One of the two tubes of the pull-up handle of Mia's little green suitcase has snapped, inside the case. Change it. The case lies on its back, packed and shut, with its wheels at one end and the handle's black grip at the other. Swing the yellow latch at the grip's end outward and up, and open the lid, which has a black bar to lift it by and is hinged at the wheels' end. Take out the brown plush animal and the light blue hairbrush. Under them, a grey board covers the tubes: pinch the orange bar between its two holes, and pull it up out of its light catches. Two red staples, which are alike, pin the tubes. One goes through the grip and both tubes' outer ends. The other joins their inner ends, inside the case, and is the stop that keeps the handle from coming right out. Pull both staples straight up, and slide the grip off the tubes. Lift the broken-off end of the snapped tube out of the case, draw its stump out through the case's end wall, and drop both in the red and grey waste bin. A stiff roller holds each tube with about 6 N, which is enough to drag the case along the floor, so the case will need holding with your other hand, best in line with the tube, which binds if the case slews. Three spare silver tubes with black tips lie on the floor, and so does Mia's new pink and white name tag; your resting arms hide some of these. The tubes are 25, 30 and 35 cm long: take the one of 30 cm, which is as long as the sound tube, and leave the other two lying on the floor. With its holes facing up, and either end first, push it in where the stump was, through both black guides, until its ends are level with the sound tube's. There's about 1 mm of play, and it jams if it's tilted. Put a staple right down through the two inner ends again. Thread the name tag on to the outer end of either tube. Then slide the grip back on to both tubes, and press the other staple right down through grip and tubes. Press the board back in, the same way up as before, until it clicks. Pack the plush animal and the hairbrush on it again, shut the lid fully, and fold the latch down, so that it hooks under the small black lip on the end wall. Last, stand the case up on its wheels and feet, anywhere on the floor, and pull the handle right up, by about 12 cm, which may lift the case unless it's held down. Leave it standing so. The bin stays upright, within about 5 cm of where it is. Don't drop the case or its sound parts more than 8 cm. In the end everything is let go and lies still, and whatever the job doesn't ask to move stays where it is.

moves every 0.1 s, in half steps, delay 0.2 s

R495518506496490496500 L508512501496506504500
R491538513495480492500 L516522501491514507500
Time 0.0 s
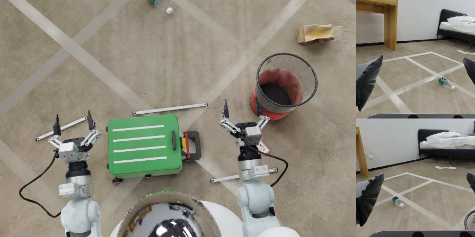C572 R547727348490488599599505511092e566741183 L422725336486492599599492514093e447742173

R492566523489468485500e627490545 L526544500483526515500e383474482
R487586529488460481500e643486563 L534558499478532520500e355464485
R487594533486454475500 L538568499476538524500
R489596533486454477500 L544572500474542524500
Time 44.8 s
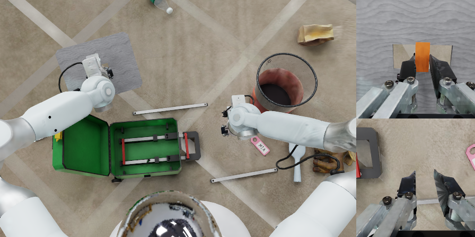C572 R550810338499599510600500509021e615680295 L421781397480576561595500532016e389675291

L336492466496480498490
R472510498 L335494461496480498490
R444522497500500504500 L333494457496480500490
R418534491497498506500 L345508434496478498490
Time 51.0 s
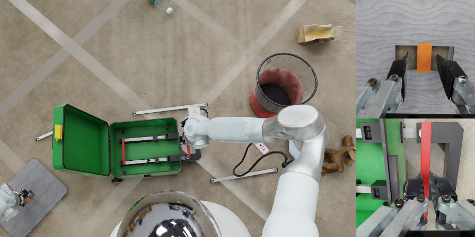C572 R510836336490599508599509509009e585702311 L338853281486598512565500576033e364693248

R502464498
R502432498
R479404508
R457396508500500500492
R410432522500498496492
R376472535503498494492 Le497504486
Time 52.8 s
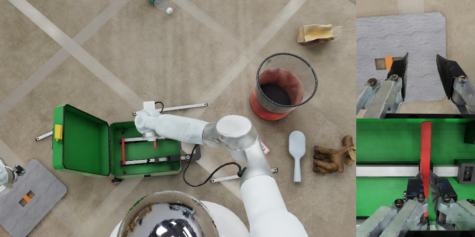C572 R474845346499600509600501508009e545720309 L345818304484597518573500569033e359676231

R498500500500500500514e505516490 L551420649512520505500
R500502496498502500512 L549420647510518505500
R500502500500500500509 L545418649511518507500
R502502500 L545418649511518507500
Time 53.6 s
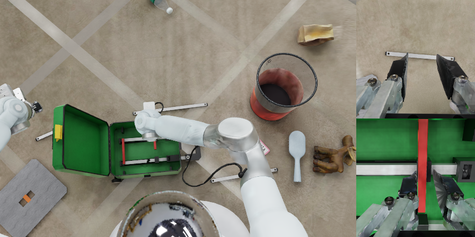C572 R475843345500600508600499508019e547721308 L367788361482592535588499547033e365674256

R545402488501498506507e599470511 L647462563508530503500e531476561
R580436475501500508507 L663474542508532501500e531478555
R617474466499500506511 L668498511508534501500
R616486464499498508508 L669514493508534503500
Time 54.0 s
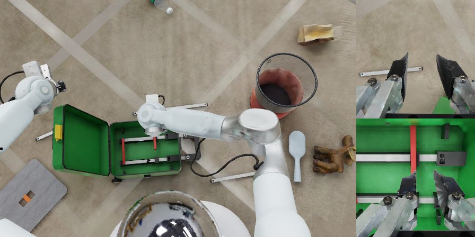C572 R481825344498600509600501508022e562714311 L392778378487589544596500529033e371672269

R620494460499498508509 L651546455494526499500
R622496460501498506506 L630566433482518498500
R608498461499498506500 L588584415476508498491
R597498464 L567594405474502498492
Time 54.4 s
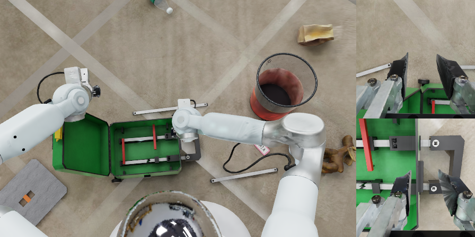C572 R506822339493599510600506508033e588709306 L423783374495588546599500510033e376672277

R564498476500500504500 L543602397472500498489
R538498483 L541602397474502498493
R511498489 L535602397474500498494
R502500496 L533602396474500498500
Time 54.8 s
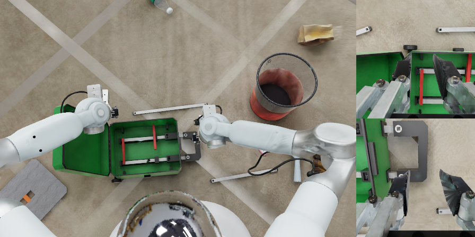C572 R523821334491599510599508508035e604704298 L435801356498595530600500508024e381679283

L526586414478500498500
L522574428482500498500
L516548455488500499500
L511532471492500499500
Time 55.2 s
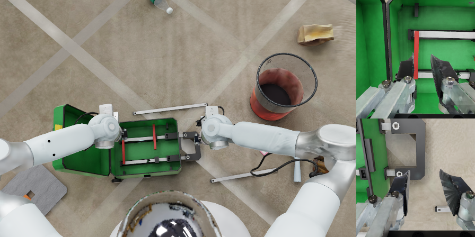C572 R524821333490599510599509508035e606704296 L441820336499599514600500508019e384687285

L505512490
L504504496
hold
hold
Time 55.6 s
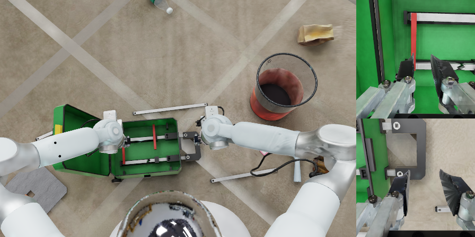C572 R523821333490599510599509508035e605704297 L443826331499600509600500508019e387691287

R498530504 L496538500
R495562506 L488574499
R495598506 L478590494
R495618512 L478582498
R499602510 L488562503
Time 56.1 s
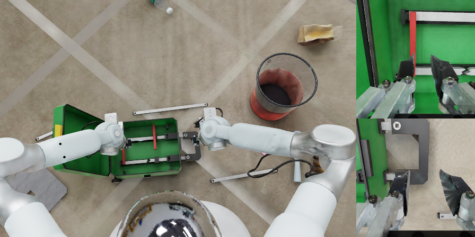C572 R522829333489599510599510509035e602707297 L443834331500600509600499508019e389695287

R503578510 L492550501
R503556512 L496526504502500502481
R499548508 L496510502502500502481
R504526504500502498465 L498500502500500500488
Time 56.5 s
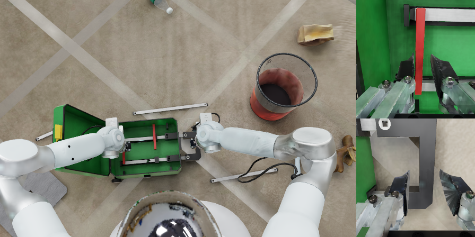C572 R520847335490599509599510509035e594716298 L441846331500600509600500508016e393702288

R504510502500502500465 L500500500500500500492
R502500504500502500474 L500500500500500500492
R500498504500500500482 L500500502500500500492
R500498504502500500482
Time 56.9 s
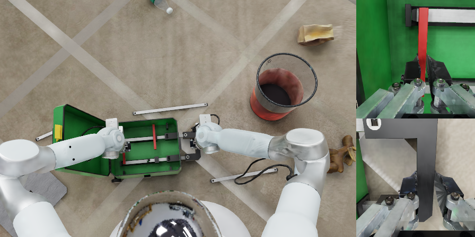C572 R521852335490599509599509508019e591719298 L440847331499600509600500508009e393702288

R500498504502500500482
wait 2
R500494502501502490490
R502490502502502480490
R516492505501500486490
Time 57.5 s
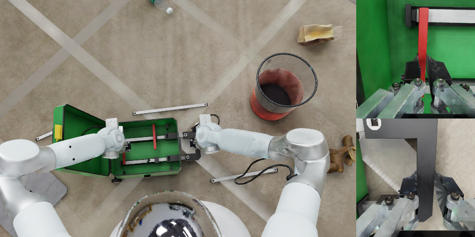C572 R521852335492599510599508508019e591719298 L440847331499600509600500508009e393702288

R532496507
R547500508
R546498506
R526496504 L500490500
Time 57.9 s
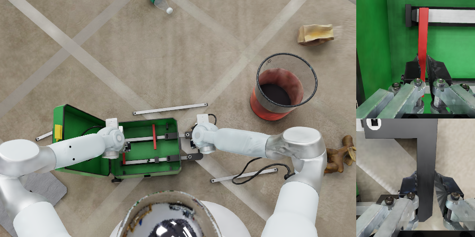C572 R525851336499599510600500508019e590718299 L440847331499600509600500508009e393702288

R508496505 L500480500
R496496504 L500472500
R498496502 L502472498
R498496504 L502468498
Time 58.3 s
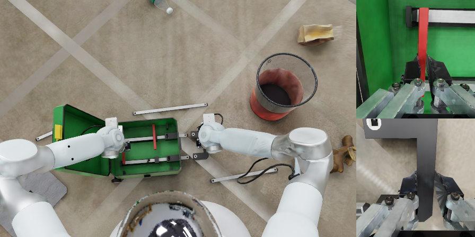C572 R530851336499599510600500508019e593717298 L440844331499600509600500508009e392701288

R500498504 L502464496
R500498504 L502476498
R500498504 L502490496
R500498504 L501498494
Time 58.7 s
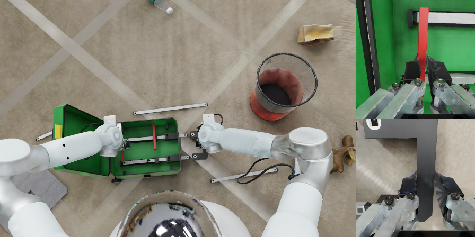C572 R529851336499600510600500508019e593717298 L440839331499600509600500508009e390697288

R500498504 L500498496
R500498504
R500498504
hold
hold
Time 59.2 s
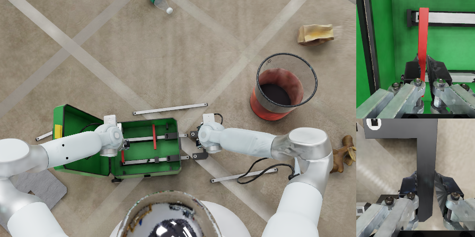C572 R529851336499599510600500508019e593717298 L441838331499600509600500508009e390697288

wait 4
R520494520 L518500526
R541488542 L538500551
R574482575 L550510573500498500492
R586478592 L544522570
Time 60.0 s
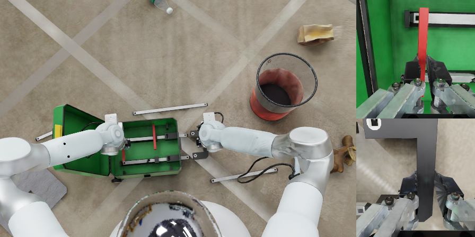C572 R531850338498600509600501509019e593716299 L443838333499600509600500508009e392698289

R579486583 L520532542
R564496566 L503534516
R535516531e487490515 L492532499
R519528514e479496516 L498524498
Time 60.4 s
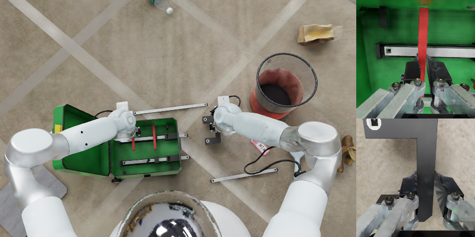C572 R544847353498599510600501508019e596711300 L451841344500600509600500509009e402702295

R504528500 L500514498
R504522498 L500508498
R506512499500500500518 L500504498498500500514
R504508496500498500518 L500504498498500500512
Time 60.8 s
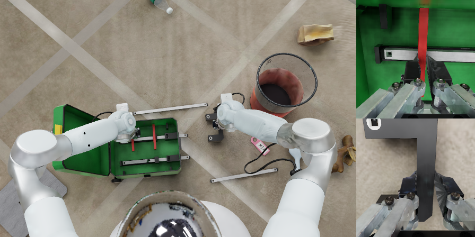C572 R547851356499599510600501508019e593711302 L450845344499600508600500509009e404704295

R504504496500498498516 L502502498500500500510
R506504497500500498506 L504502498
R504502496 L502502498
R502502496
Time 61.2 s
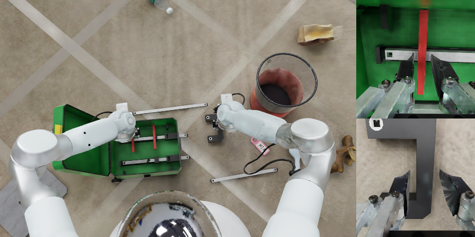C572 R547852356499599510600500509035e593711302 L450845344499600508600500509020e404704295

R502502496
R504502496
R504502496
R504502496
R502466496 L500468498
R500430496 L500432498
R477410488504484504500e546432504 L499412494502514498500
R456412470509468509500e546428502 L500414482503526494500
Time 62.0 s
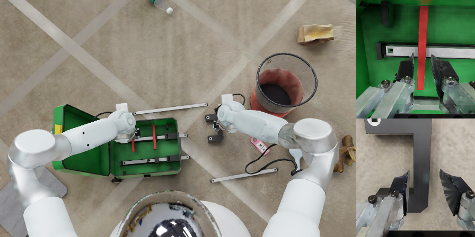C572 R548848355500599510600499508035e595709302 L449841343499600507600501509020e402702295

R444424447511454509500 L497440468503540494507e459430490
R441432437511448511500 L495458469505550494507e470436493
R434434434511448511500 L491466465504554496510
R438434432511448511500 L485468465504552496506
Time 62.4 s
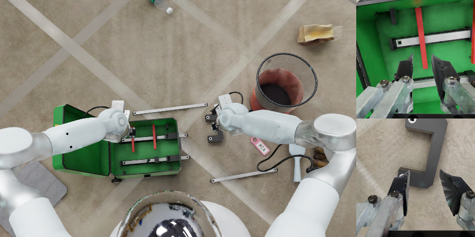C572 R541832350492598517595502532035e604696301 L449827341504599510599498488023e393690293

R434434432511448511500e520446496 L489468463505552494508
R437434434513448511500e514442499 L487466461505552494506e485434493
R435440440513446511500 L487466461505552494509e494428499
R437448440511448509500 L485466465504552496506
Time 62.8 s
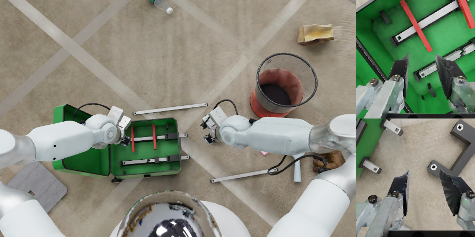C572 R528819339478595520577504564035e610687299 L446821334511599512587496451033e387680289

R430462448511450509500 L485468465504552496508
R422472451511450509500 L485468465506552497505
R397500459507450509500 L485468465507550495500
R377522463501450510500e406512568 L485468463505550494500e499448490
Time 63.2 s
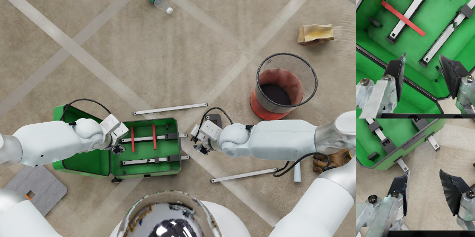C572 R514809328464592519548501588035e608681301 L443814328519598510562496421042e386668288

R372546477501452508495e385530570 L485468467504550496500e503448492
R380560490502456504495 L485466469504552496500
R388562494502462504500 L490474475504538496500
R394558499501466506500 L489482483502524498500
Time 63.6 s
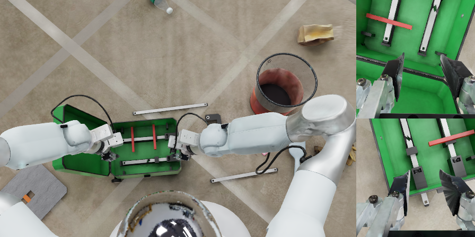C572 R490814321454588506514501599033e592684312 L441808321525597506528498404043e385658285

R428542500502476504500 L495488486500518498500
R457528504502486500500 L495490492502514498500
R484514505 L498494496502506500500
R494506499
